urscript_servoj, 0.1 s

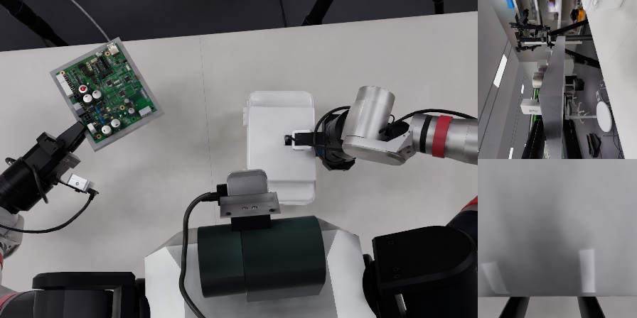R joints -53 -64 75 -108 125 -55 71, 261 -213 97, 2 9 -100, 99 -11 1, 48. L joints -13 48 -21 -54 172 73 -41, 329 311 211, 64 -77 -1, 0 1 -100, 16. Camera 85 14 1212, 15 -1 -99, -10 -100 0
servoj([-0.9260, -1.1251, 1.3007, -1.8907, 2.1830, -0.9653, 1.2377]) # right
rq_move(115) # right
servoj([-0.2278, 0.8446, -0.3656, -0.9387, 2.9939, 1.2766, -0.7226]) # left
rq_move(207) # left

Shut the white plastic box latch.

servoj([-0.9279, -1.1069, 1.3060, -1.8694, 2.1817, -0.9742, 1.2343]) # right
rq_move(119) # right
rq_move(255) # left
